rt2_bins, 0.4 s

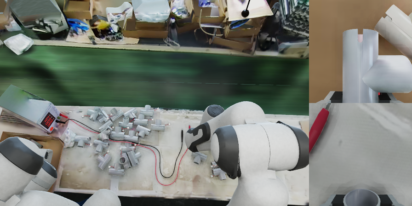R 409 -223 18, -7 -4 -100, 50 -87 0, 32. L 198 531 39, 0 0 -100, 100 0 0, 32. Camera 57 17 1114, 44 2 -90, 3 -100 -1

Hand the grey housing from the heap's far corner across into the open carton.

0 128 128 128 128 128 128 167 128 128 120 128 128 128 164
